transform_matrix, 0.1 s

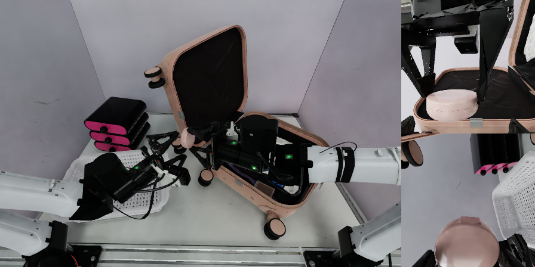R 206 35 315, 51 84 -17, -15 -10 -98, 57. L 199 73 296, 68 -72 16, 6 -17 -98, 88. Camera -174 15 670, 75 0 -66, 1 -100 2
right matrix: 0.845 -0.153 0.512 0.206 -0.529 -0.104 0.842 0.035 -0.076 -0.983 -0.168 0.315; gripper: 0.057
left matrix: -0.732 0.059 0.678 0.199 -0.677 -0.167 -0.717 0.073 0.071 -0.984 0.163 0.296; gripper: 0.088

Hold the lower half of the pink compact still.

right matrix: 0.850 -0.145 0.507 0.205 -0.522 -0.098 0.847 0.035 -0.073 -0.985 -0.159 0.320; gripper: 0.050
left matrix: -0.744 0.071 0.664 0.209 -0.663 -0.201 -0.722 0.066 0.082 -0.977 0.197 0.312
